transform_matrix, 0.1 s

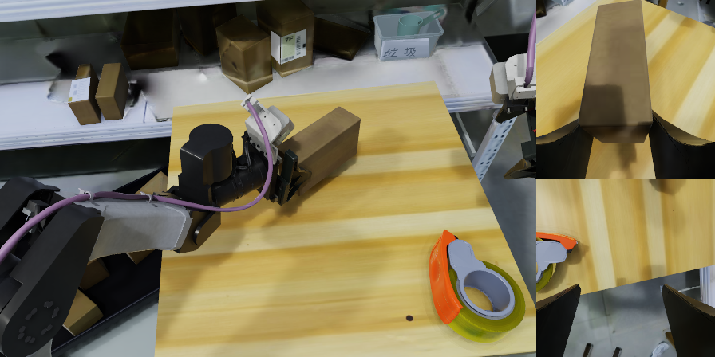R 411 -287 310, 22 63 -75, 97 -3 25, 86. L 461 8 200, 65 -73 -22, -75 -66 1, 52. Camera -2 -3 794, 59 8 -81, 5 -100 -6
right matrix: -0.135 0.967 0.216 0.411 0.777 -0.032 0.629 -0.287 0.615 0.253 -0.747 0.310; gripper: 0.086
left matrix: 0.152 -0.748 0.646 0.461 -0.157 -0.664 -0.732 0.008 0.976 0.010 -0.218 0.200; gripper: 0.052

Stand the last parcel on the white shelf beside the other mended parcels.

right matrix: -0.136 0.967 0.215 0.411 0.777 -0.031 0.629 -0.287 0.615 0.252 -0.747 0.309; gripper: 0.087
left matrix: 0.163 -0.696 0.699 0.487 -0.136 -0.718 -0.683 0.036 0.977 0.017 -0.212 0.206; gripper: 0.013
